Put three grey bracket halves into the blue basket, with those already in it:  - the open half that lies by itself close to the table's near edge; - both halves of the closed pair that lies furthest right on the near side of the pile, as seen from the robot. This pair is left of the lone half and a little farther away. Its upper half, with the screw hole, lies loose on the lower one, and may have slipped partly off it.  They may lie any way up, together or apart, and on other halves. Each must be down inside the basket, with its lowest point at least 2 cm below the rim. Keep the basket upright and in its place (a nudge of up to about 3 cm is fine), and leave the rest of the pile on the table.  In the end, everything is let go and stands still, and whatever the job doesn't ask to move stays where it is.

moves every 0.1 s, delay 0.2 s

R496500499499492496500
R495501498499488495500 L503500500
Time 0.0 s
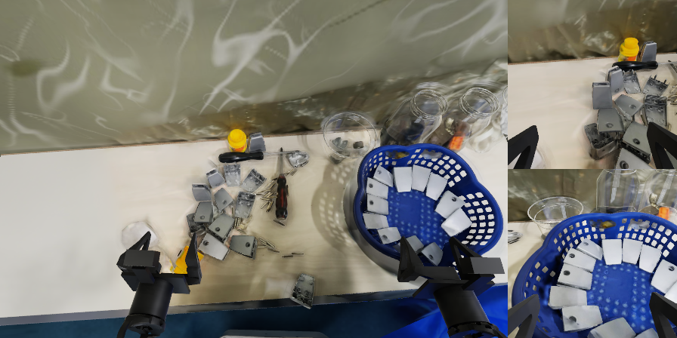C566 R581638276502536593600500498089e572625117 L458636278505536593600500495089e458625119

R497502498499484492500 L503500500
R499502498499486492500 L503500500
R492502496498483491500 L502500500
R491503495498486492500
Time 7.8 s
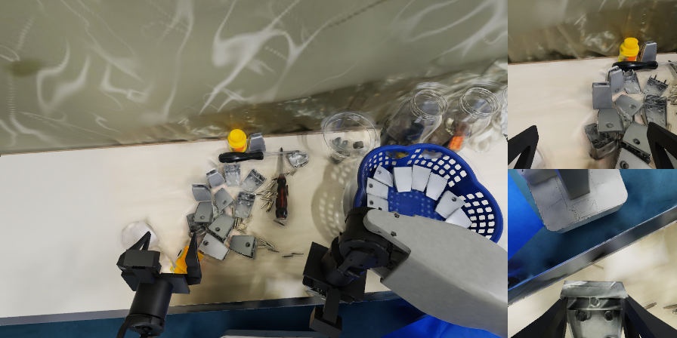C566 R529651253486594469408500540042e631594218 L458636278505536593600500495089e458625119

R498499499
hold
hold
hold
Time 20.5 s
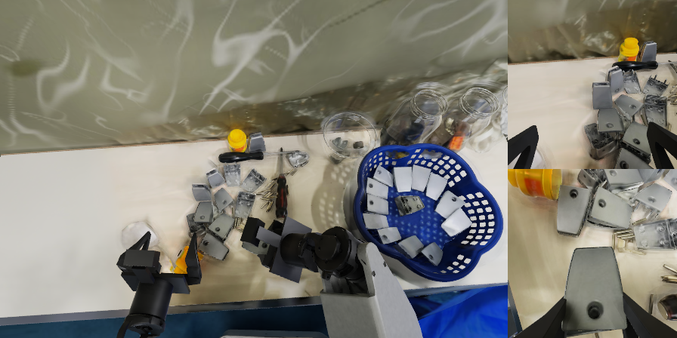C566 R502651274446582518531500595040e561635165 L458636278505536593600500495089e458625119

R500498501
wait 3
R510495502500497500490
R520491503500494500490
R533489508502495500490
R538489510502496499490
R535491506501495499490e539498514
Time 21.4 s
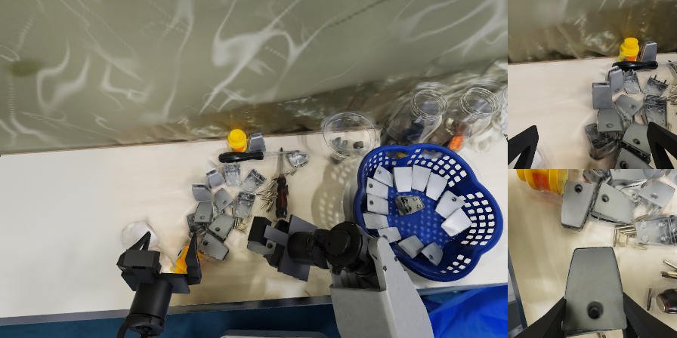C566 R508648276445582515527500596040e567635168 L458636278505536593600500495089e458625119

R534494506501495500490e544497514
R540497507501495499490
R542500508501496498490
R537500505500495499490e542492510
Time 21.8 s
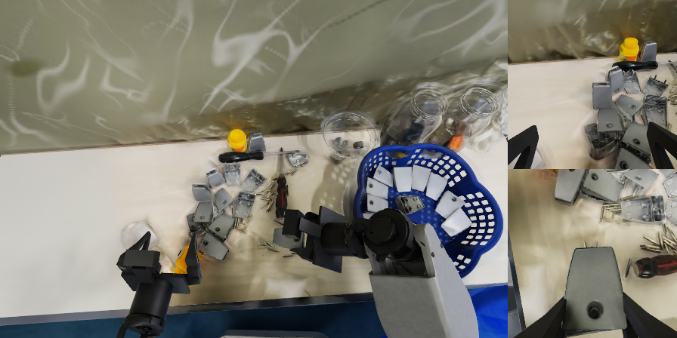C566 R523646278444582512521500598040e580634172 L458636278505536593600500495089e458625119

R534501504500495500490e548489510
R540502506500495499490e550487510
R547502510501496497490
R542501508501495498490
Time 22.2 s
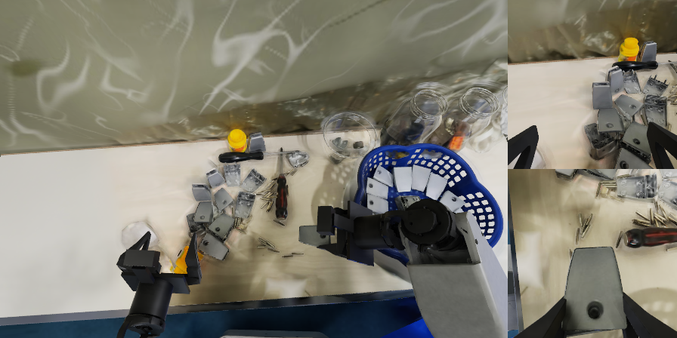C566 R538646279443582507513500599040e596630175 L458636278505536593600500495089e458625119

R535500505500495500490e540484507
R534501504500495500490e545481507
R543502506500495498490e547478508
R547501510501497498490
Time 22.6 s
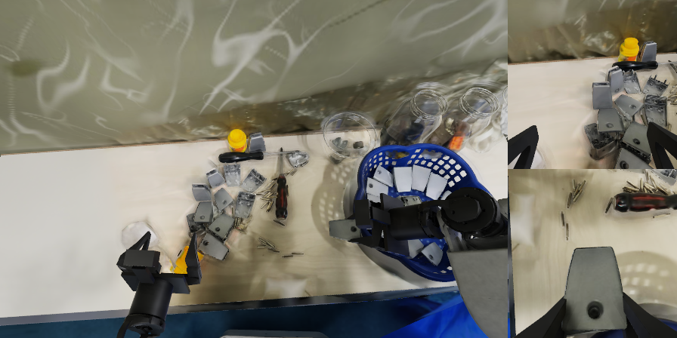C566 R551646281442581503506501600040e610625177 L458636278505536593600500495089e458625119

R541500508501496499490
R536501505500495500490e534479506
R534502504499495499490e538475507
R543501506500495498490e538473507
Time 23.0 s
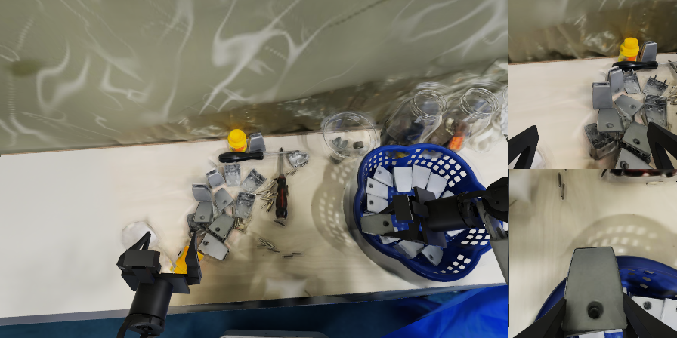C566 R564646283442581501501500600040e622619179 L458636278505536593600500495089e458625119

R548499511501497498490
R541500508501496499490
R535507505500495500490e524479505
R533513504499495500490e525477506
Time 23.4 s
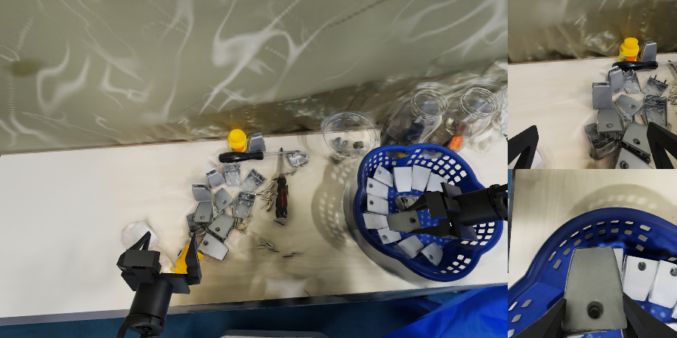C566 R582647286443582497494499600040e635610182 L458636278505536593600500495089e458625119

R539514506500496498490
R534518508501497498490
R521525504500496500490
R511528500499496501490e506492506
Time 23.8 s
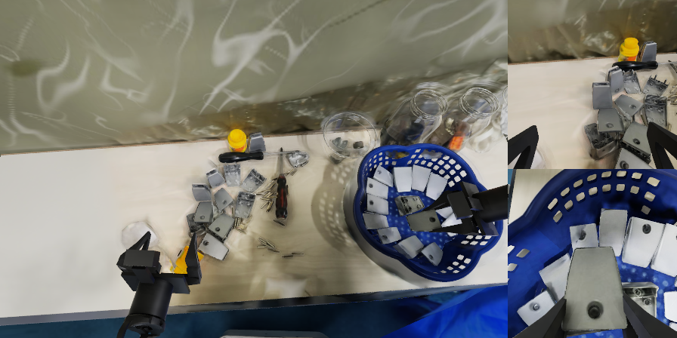C566 R594652288444583495489499599040e640605183 L458636278505536593600500495089e458625119

R507522500e508490506
R510514501500499498490
R510507506502500497490
R504510503502500497490
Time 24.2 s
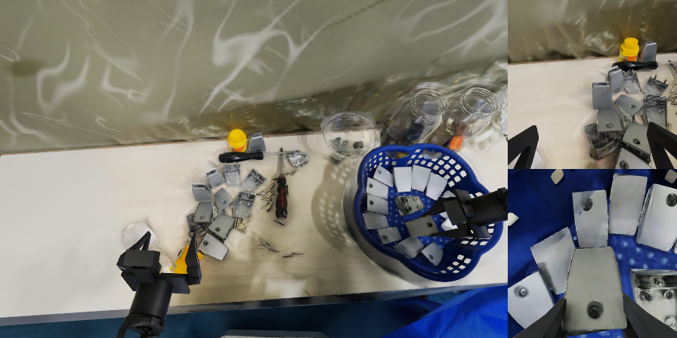C566 R597662287444582490485501599040e641603185 L458636278505536593600500495089e458625119

R500512499
R500511498500499498490e504496502
R500510499e504495503
R502505500
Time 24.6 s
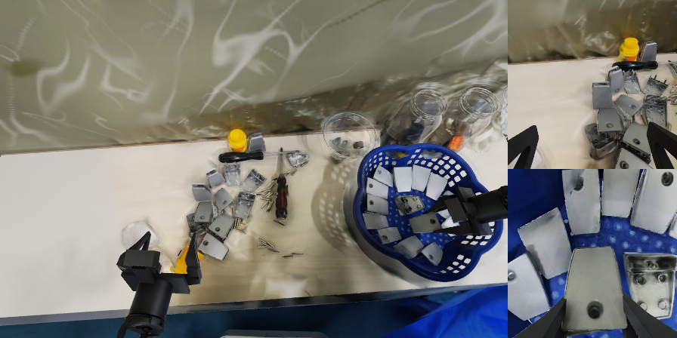C566 R598665288447584492485500599040e641603186 L458636278505536593600500495089e458625119

R505502503502500494490
R503506501502500490490
R500505499501500492490
R500504499501499496516
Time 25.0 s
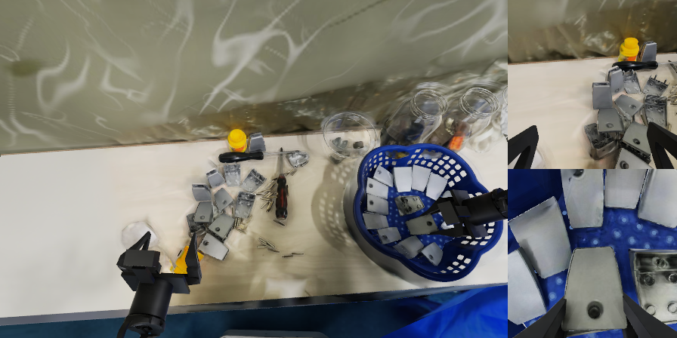C566 R599667288453588493485500599040e642602186 L458636278505536593600500495089e458625119

R499502499500499499516
R500502498500500500512
hold
R500502499
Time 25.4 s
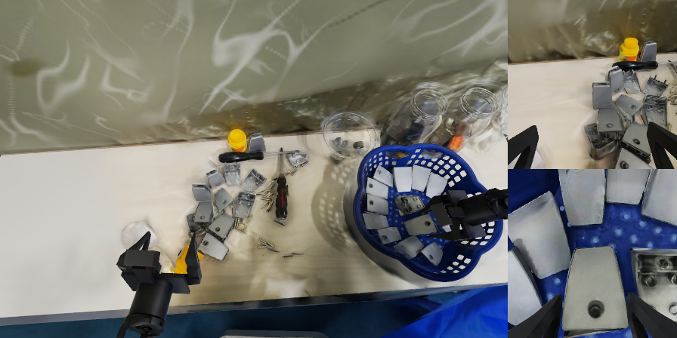C566 R599668288456590494485500599054e643601186 L458636278505536593600500495089e458625119

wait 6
R500491500
R500482500
R502464501500500499505
R505453501500500499505
R507449502501500500514
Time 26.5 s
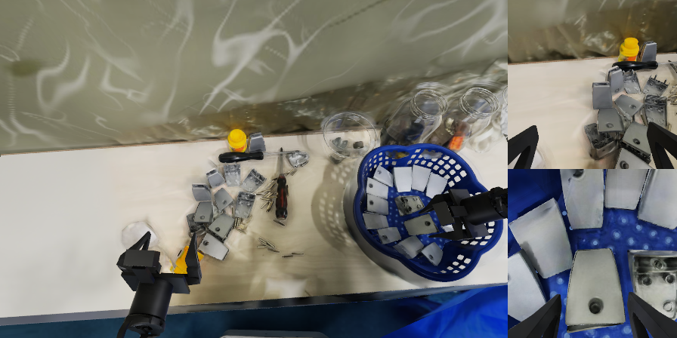C566 R599660287456590493485501599056e645598186 L458636278505536593600500495089e458625119

R509450504501500500512
R505471501500500499507e515480503
R501490500e509487503
R501500499
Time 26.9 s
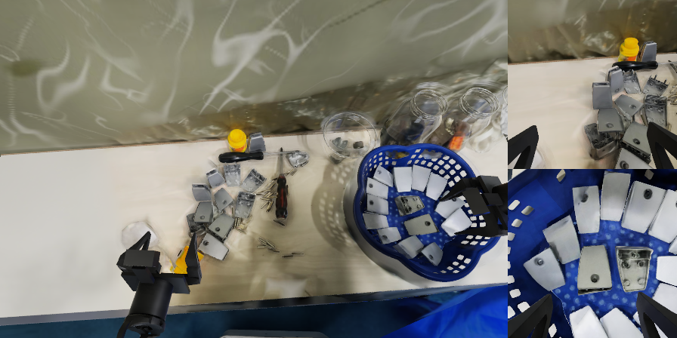C566 R601644289456590494485499599069e650593187 L458636278505536593600500495089e458625119

hold
hold
hold
hold
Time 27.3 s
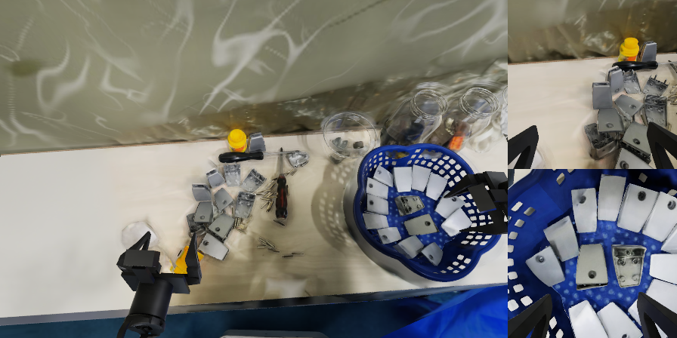C566 R601644289457590494485499599069e651591187 L458636278505536593600500495089e458625119

hold
hold
hold
hold
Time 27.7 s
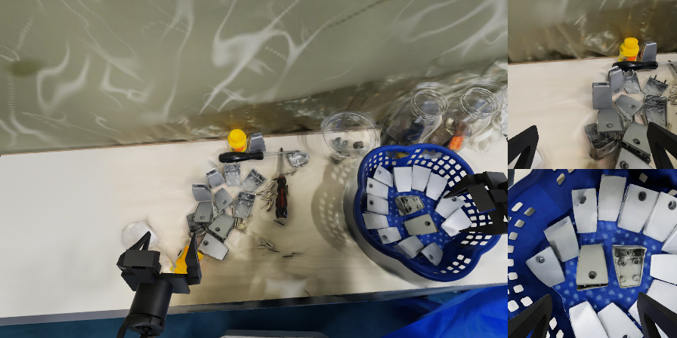C566 R601644289457590494485499599069e651591187 L458636278505536593600500495089e458625119

hold
hold
hold
hold
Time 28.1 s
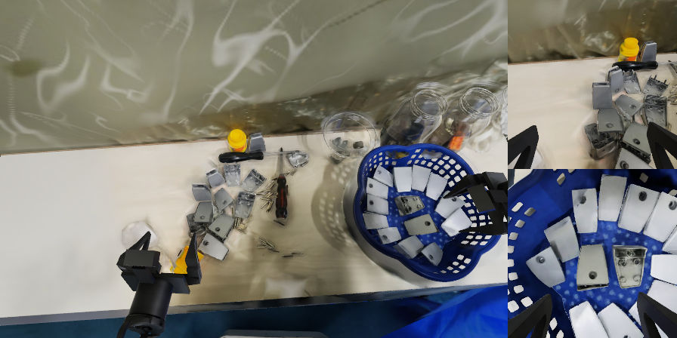C566 R601644289457590494485500599069e651591187 L458636278505536593600500495089e458625119

hold
hold
hold
hold
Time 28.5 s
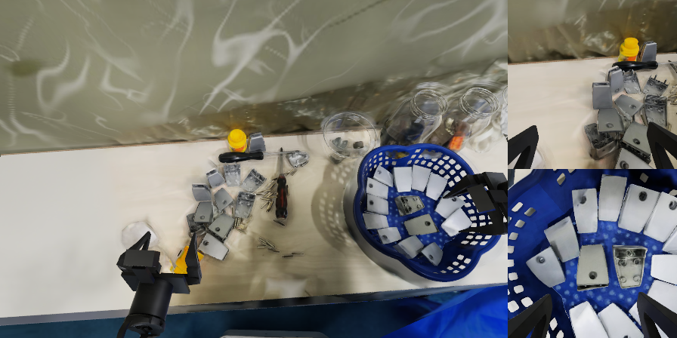C566 R601644289457590494485500599069e651591187 L458636278505536593600500495089e458625119

done
